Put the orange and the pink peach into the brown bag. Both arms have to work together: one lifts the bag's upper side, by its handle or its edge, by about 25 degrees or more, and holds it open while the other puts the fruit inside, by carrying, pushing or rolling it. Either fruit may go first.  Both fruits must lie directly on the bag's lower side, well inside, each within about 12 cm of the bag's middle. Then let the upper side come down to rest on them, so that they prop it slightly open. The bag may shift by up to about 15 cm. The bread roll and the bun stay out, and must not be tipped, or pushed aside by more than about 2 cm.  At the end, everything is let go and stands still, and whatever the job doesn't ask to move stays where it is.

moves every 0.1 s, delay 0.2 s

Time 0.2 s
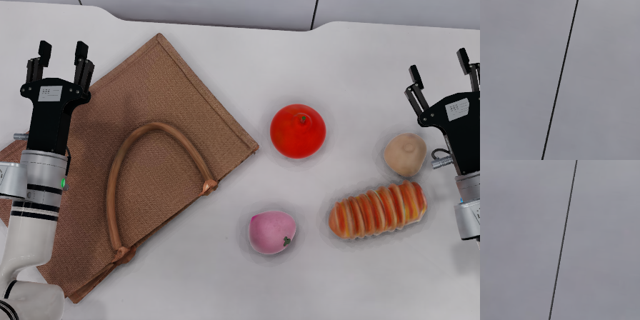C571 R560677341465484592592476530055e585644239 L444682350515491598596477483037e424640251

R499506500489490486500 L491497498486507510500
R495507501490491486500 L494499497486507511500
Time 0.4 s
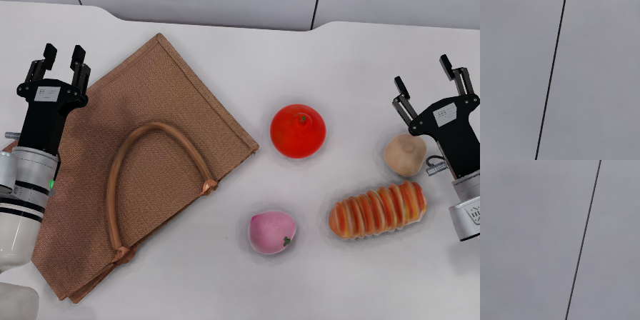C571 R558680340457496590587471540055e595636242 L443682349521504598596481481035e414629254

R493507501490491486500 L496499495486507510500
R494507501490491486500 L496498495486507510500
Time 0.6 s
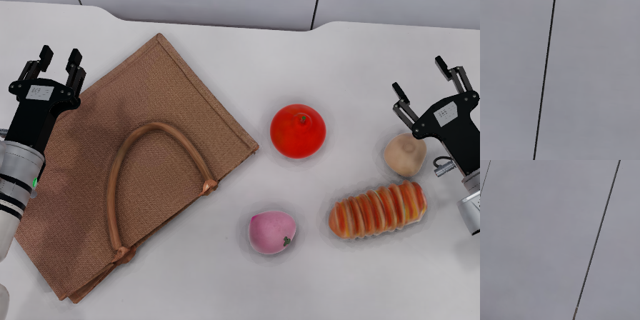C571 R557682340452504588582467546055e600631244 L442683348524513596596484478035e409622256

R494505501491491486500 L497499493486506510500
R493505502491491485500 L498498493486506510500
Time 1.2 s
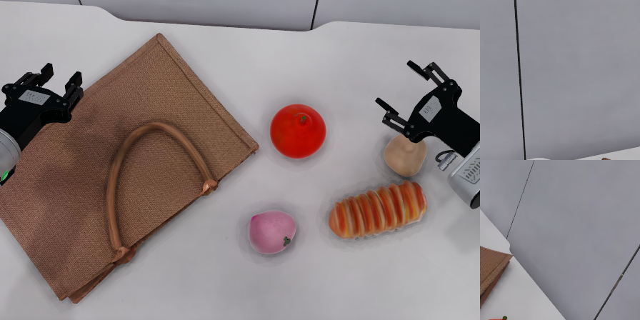C571 R552688339443538573560458568055e604610253 L443686341531549581594495467035e404595261

R490504502492492484500 L502499486486507510500
R489505502493492484500 L503499485486507510500
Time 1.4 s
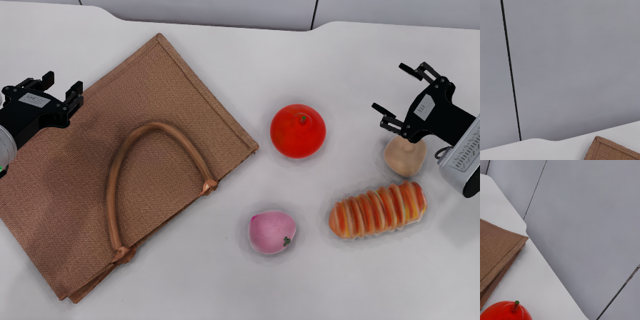C571 R550690339445552566549457575055e602602257 L443687338532562572592496462035e405585262

R487506502494491483500 L504499483486507509500
R484507501494491483500 L503499482486507510500
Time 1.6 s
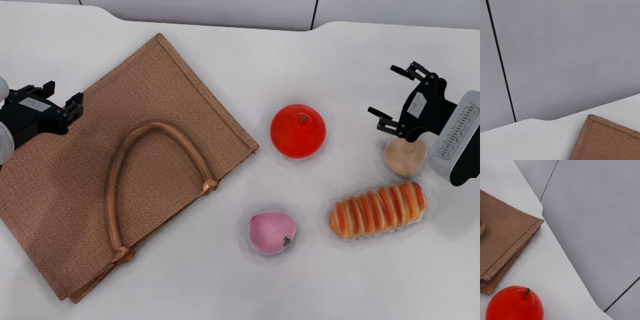C571 R549692339448562560540456580055e597596261 L444687334531572563591498458035e406580262

R481507501495490484500 L503501478485507510500
R480508502496490484500 L503503476485507510500e495499495
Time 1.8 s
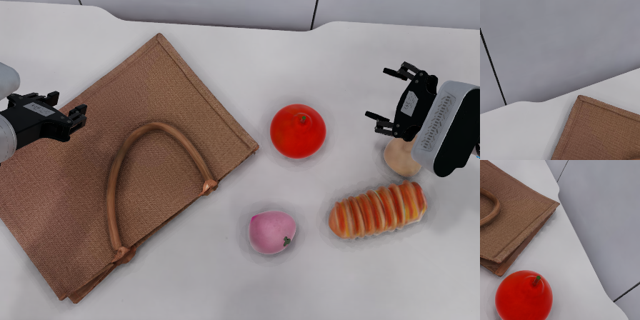C571 R547694338453571553531457585055e590591265 L445688330529580553588499453035e407576261

R478511500496489483500 L499507471484505510500
R477511499497490485500 L501507471486505510500
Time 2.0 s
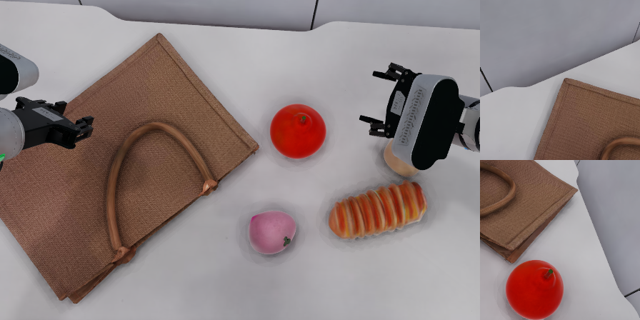C571 R546696338458576549524457587055e583589267 L447687327527585545586499449035e406575261

R479507499498492490500 L507502483491504506500
R485507498499494493500 L507503486494503504500
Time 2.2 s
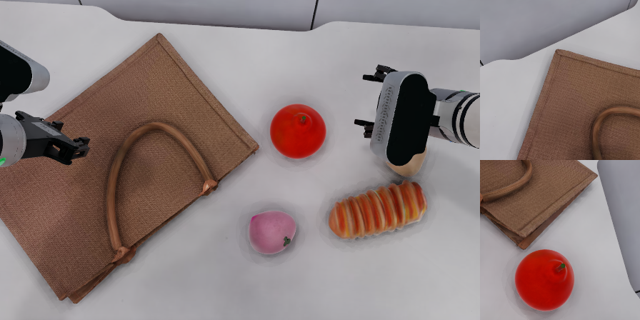C571 R542699338465583544511457590055e571587270 L446689319521592532584500446035e408574261

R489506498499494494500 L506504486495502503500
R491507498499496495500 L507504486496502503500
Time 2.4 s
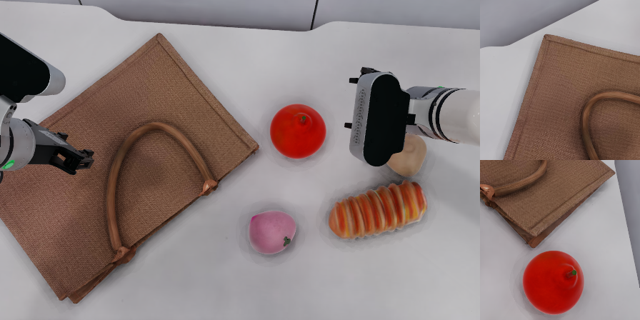C571 R540700337468585542507458590055e566587271 L447690317519594529583500445035e409574262

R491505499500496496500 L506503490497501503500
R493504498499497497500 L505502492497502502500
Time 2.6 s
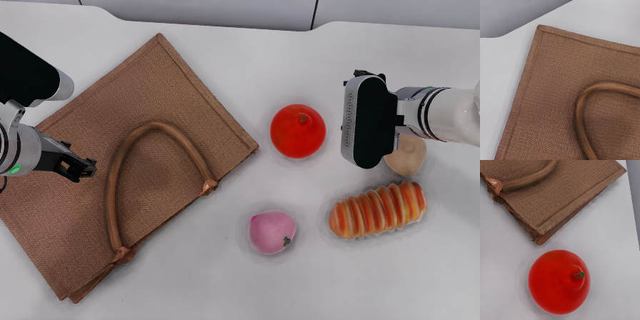C571 R538702337470587540502459591055e562588271 L448691313517595525583500444035e411573264

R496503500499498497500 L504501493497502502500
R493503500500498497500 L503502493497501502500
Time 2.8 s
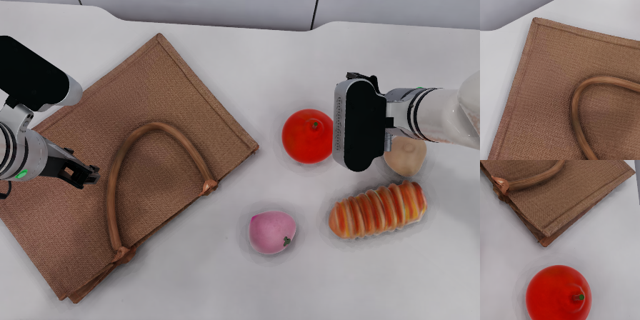C571 R537703337471587539500459591055e560588271 L449691312516596523582500443035e412573264

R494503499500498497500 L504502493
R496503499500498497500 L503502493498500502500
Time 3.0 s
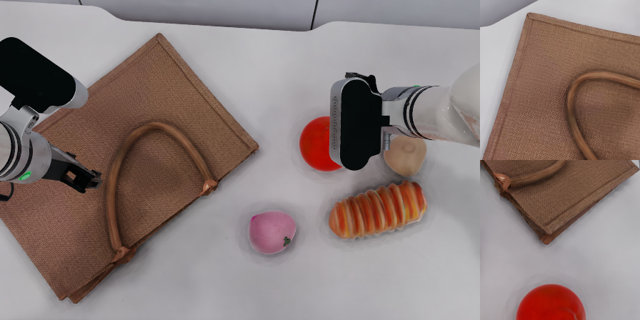C571 R536703337473588538498459591055e557589271 L450691310515597520582500442035e413573265

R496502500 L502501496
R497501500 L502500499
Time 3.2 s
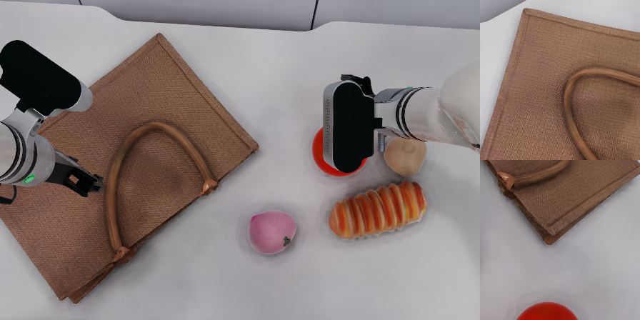C571 R536704336474589538496460591055e555589270 L450692309513597519582500443035e414572266

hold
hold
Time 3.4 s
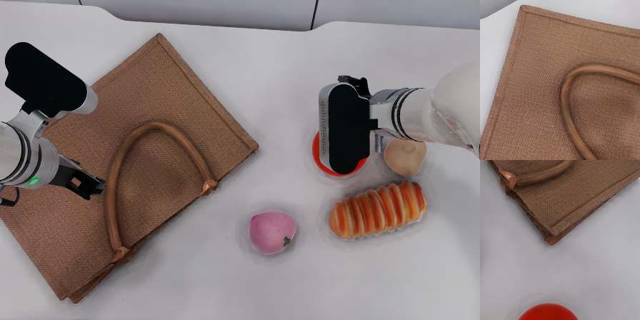C571 R535704336474589538495460591055e554590270 L451692308513597519582500442035e415572266

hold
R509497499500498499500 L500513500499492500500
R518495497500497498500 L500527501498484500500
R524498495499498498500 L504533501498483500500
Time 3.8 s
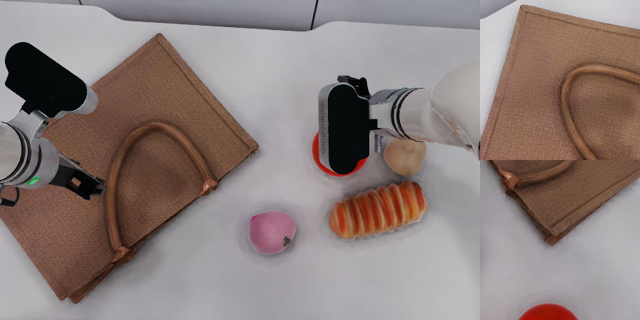C571 R535704336474589538494460591055e555589270 L450693309512597519583500445035e416573267

R524503494499499499500 L506532502499483500500
R523509494499498499500 L506532501499483500500
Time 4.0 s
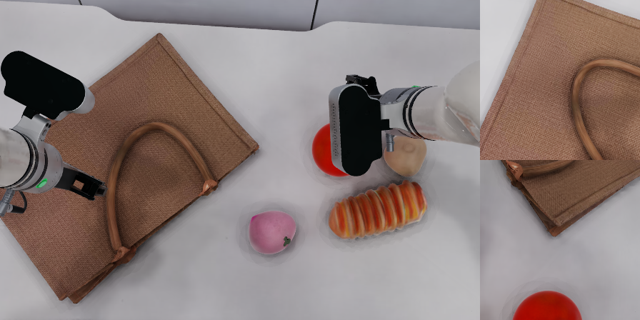C571 R540703336475589537491460591055e558588271 L450700309509598519592499460035e420576270

R522513495499499499500 L506532501499484500500
R519515496500499498500 L506532501499484500500
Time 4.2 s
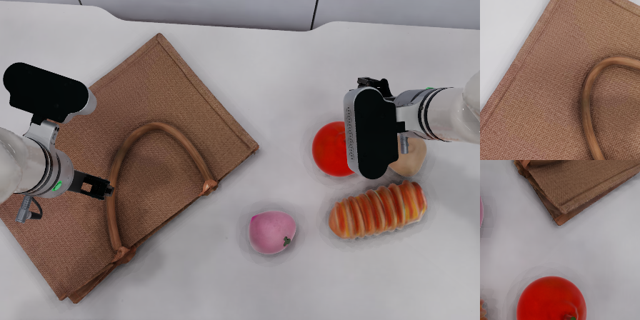C571 R545705334475590536488460591055e560589271 L450707309506598519597499474035e425580273

R517516496 L505530500498484501500
R511511497500500500500 L505520499499491500500
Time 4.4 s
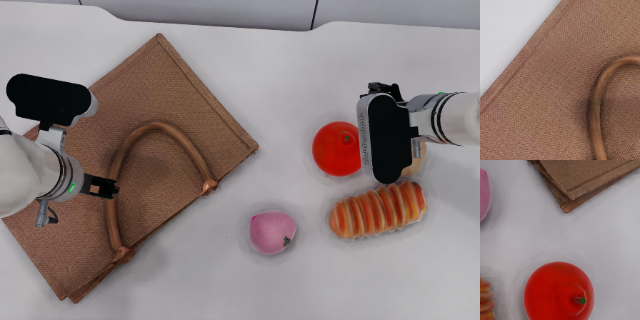C571 R549707334476590536487460591055e563591271 L450713310503598519599499487035e430584275

R505505498 L503517498499492500495
L501518500499490500495
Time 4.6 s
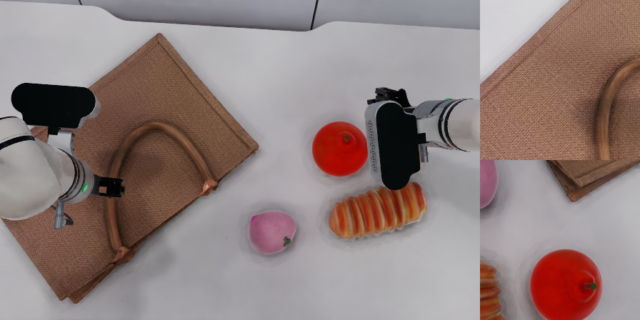C571 R551709333476590536486460591055e564592271 L451717310501598519600500494035e432587277

L502517499499491500500
L500515497499493500500
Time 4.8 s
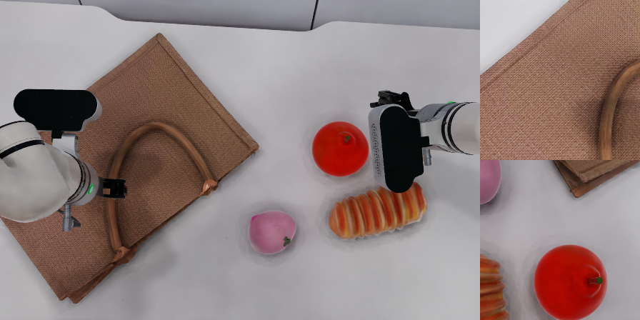C571 R551710333476590536486460591055e565593271 L451720311500598519600500502031e435591277

L500510498499496500500
L500508498
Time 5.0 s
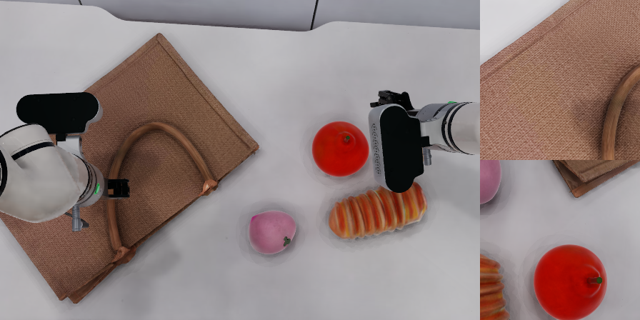C571 R551710333476590536486460591055e565593271 L451723311499598518600500508031e436593278

L501507499
L501508499
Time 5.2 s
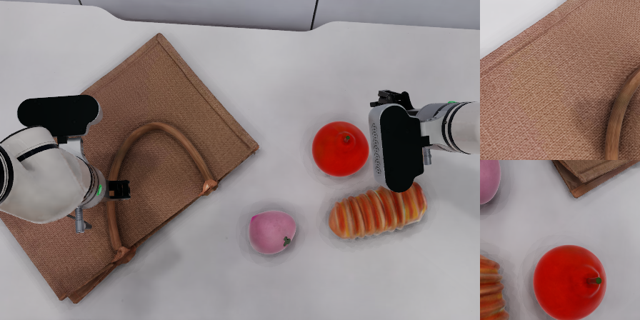C571 R551710333476590536487460591055e565593271 L451725310499598518600500509031e436595278

L501506499
L501506498
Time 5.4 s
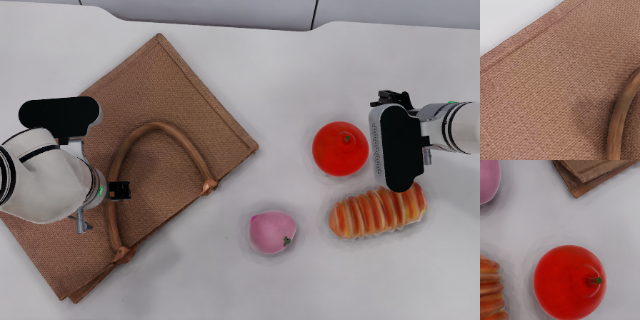C571 R551710333476590536487460591055e565593271 L451726310499598518600500509031e437596278

L501507499
L501506500
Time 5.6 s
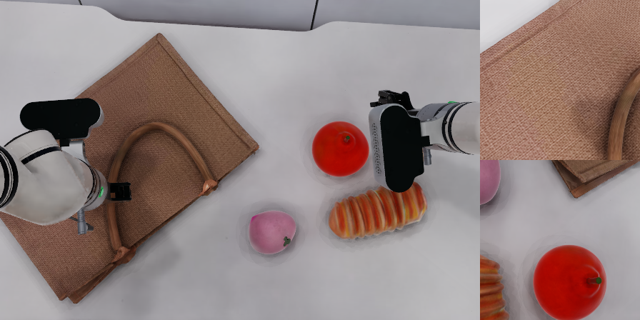C571 R551710333476590536487460591055e565593271 L451727310498598517600500509031e437597278

L501503499500499500469
L501501499500499500470
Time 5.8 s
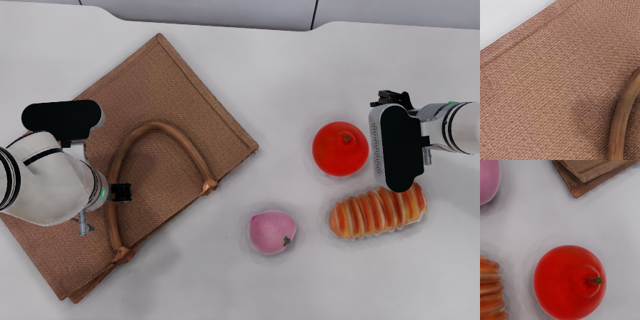C571 R551710333476590536487460591055e565593271 L451728310498598517600500509031e437598278

L501500499500501500482
L501500500500501500487
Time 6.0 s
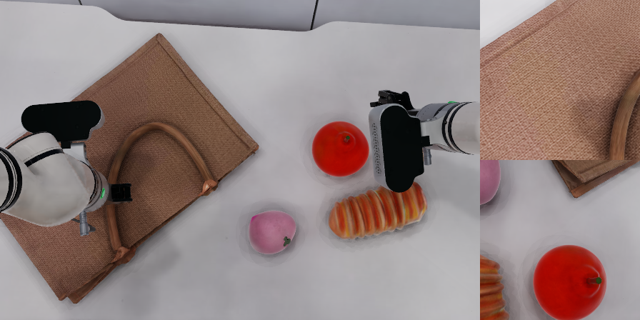C571 R551710333476590536487460591055e565593271 L451729310498598517599500510014e437599278

L501500500500500500487
L501500501500500500488
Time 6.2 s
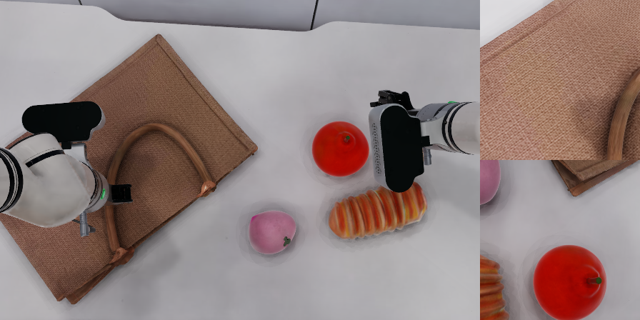C571 R551710333476590536487460591055e565593271 L451729310498598517600500509013e437599278

hold
hold
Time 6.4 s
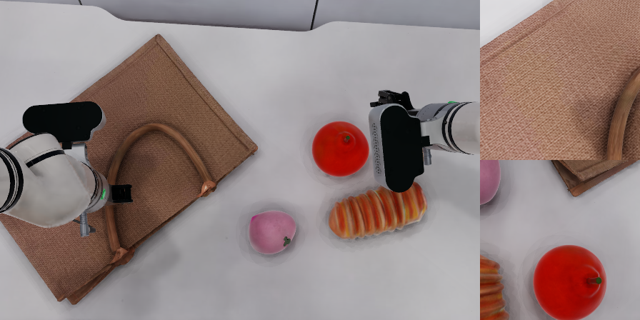C571 R551710333476590536487460591055e565593271 L451728310498598517600500509013e437599278

hold
hold
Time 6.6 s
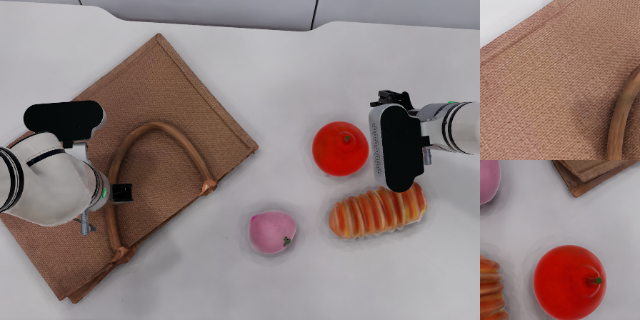C571 R551710333476590536487460591055e565593271 L451728310498598518600500509013e437599278

R501510499499499499500 L500496499499500499490
R502519498 L499492500
R501525495 L501484503499496499490
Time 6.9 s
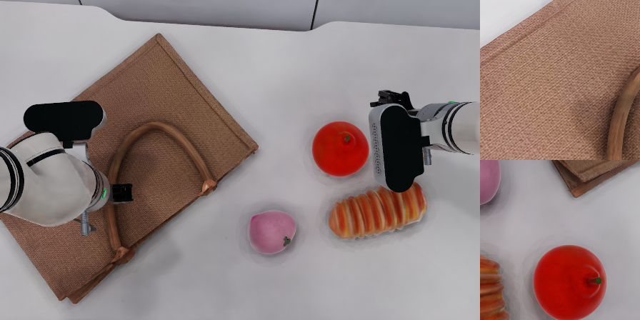C571 R552711334477590536486460591055e565595271 L452728310499599517600500508013e437598278

R501524495 L506479505498494498490
R501521496 L511473509498493497490
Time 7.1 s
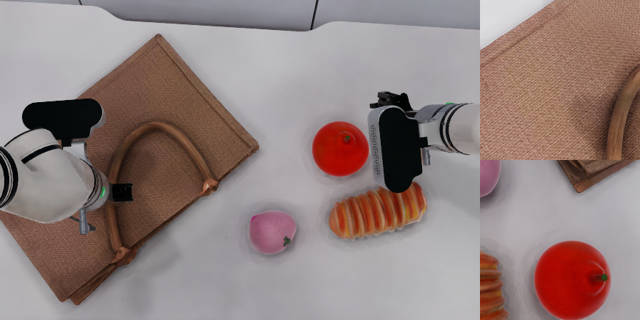C571 R552715333477590536486461591055e565599271 L452726310499599516599499511013e435597277

R500519496 L510471510498491497490
R499518496 L510469513498490497490
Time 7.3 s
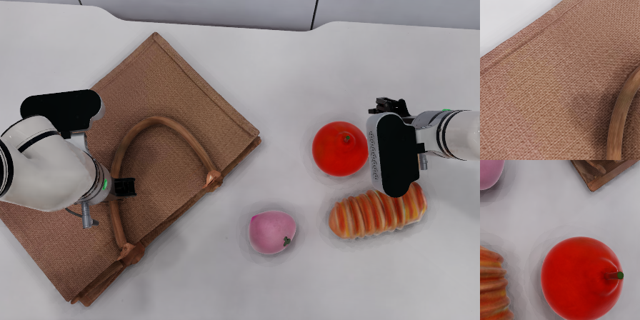C571 R552719333477591536486461591055e565603270 L454721311501599513599497516013e434594277

R499517497 L510468514498489497490
R499515497 L507469514498489497490
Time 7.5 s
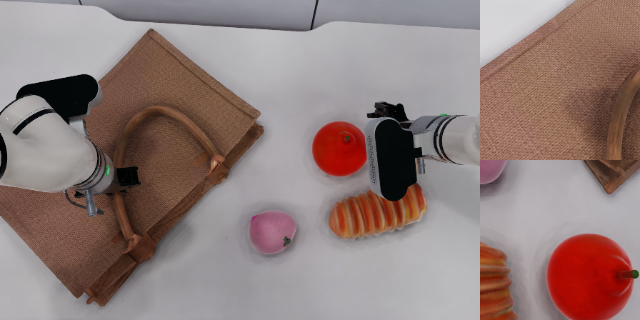C571 R552722333477591536486461591055e565606270 L457715312503599512597495522013e434591277

R499512497 L505473512499491497490
R499509497 L501481510499494498490
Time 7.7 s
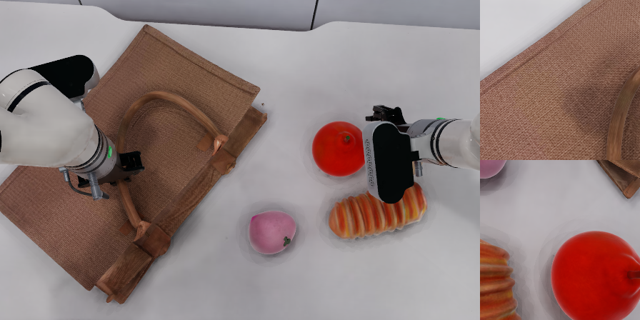C571 R552725333477591535486461591055e565609269 L459709315504599510595493530013e433588277

R500505498 L501484509499495498490
R500502498 L500486508499495498490
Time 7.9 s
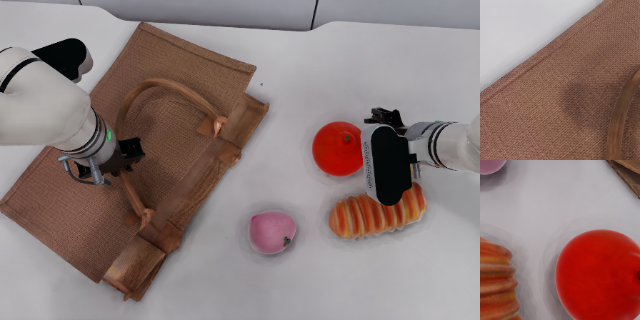C571 R552726333477591535486461591055e565611268 L459706316505599510594492534013e433587277

L499487506500496499490
L499489505500497499490
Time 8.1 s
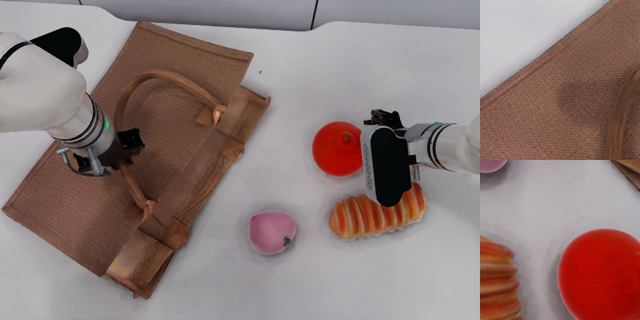C571 R552727333477591535485461591055e565612268 L460703318507599509592491538013e432586276

L500492504
L499493504500499499490
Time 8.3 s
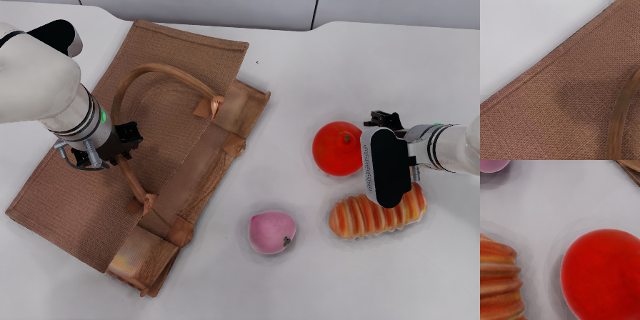C571 R552727332477591535485461591055e565612268 L460701319507599509591490540013e432585276

L498493504500498499490
L498492505
